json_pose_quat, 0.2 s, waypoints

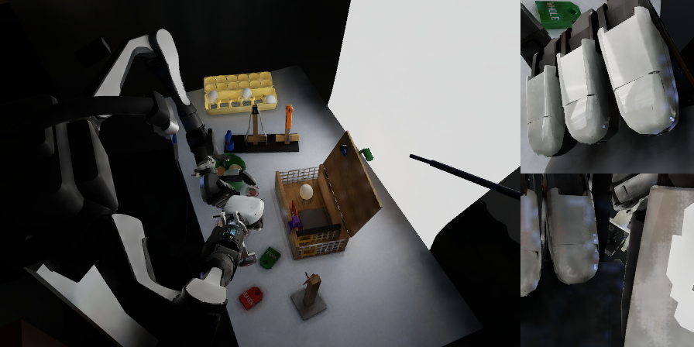R 242 -95 119, -31 37 -87, -68 -73 -7, 23, tips 34 97 69, 35 48 74, 22 72 5, 35 72 -11, 51 70 -24. L 321 5 126, 87 -40 -30, -49 -79 -37, 32, tips 37 -100 72, 37 -42 74, 19 -71 12, 34 -70 -2, 41 -78 -26. Camera 122 -570 1023, 22 56 -80, 93 -37 0
{"right": {"position": [0.242, -0.095, 0.119], "rotation": [0.123, -0.904, 0.348, 0.218], "gripper": 0.023, "thumb": [0.034, 0.097, 0.069], "index": [0.035, 0.048, 0.074], "middle": [0.022, 0.072, 0.005], "ring": [0.035, 0.072, -0.011], "little": [0.051, 0.070, -0.024]}, "left": {"position": [0.321, 0.005, 0.126], "rotation": [0.009, 0.737, -0.326, 0.592], "gripper": 0.032, "thumb": [0.037, -0.100, 0.072], "index": [0.037, -0.042, 0.074], "middle": [0.019, -0.071, 0.012], "ring": [0.034, -0.070, -0.002], "little": [0.041, -0.078, -0.026]}}

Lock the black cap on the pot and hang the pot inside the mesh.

{"right": {"position": [0.234, -0.106, 0.096], "rotation": [0.090, -0.915, 0.319, 0.231], "gripper": 0.030, "thumb": [0.034, 0.096, 0.068]}, "left": {"gripper": 0.015, "thumb": [0.037, -0.101, 0.072], "index": [0.037, -0.041, 0.074]}}
